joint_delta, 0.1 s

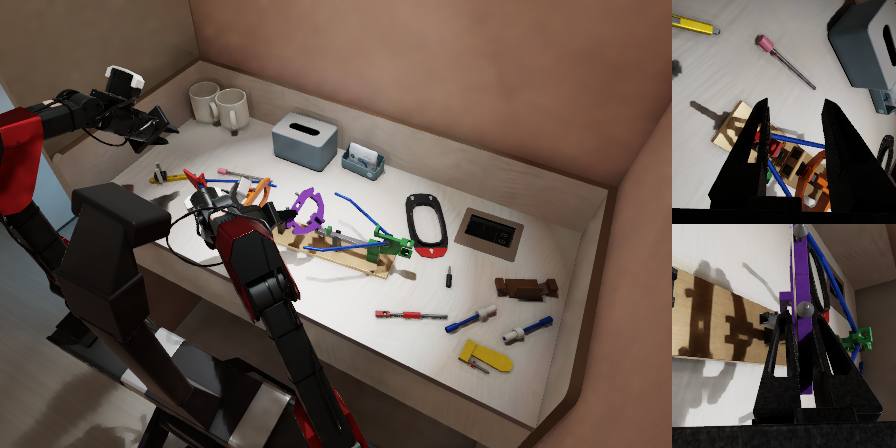R joints 63 141 -119 51 -68 10, 348 16 115, 89 -32 -32, 9 -56 82, 8. L joints 0 91 -73 31 -3 -57, 346 343 199, 70 4 -71, 62 -52 59, 30. Camera -192 -428 854, 57 35 -74, 52 -85 0

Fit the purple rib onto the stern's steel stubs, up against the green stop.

R500504501497499499492 L500500500500500500501
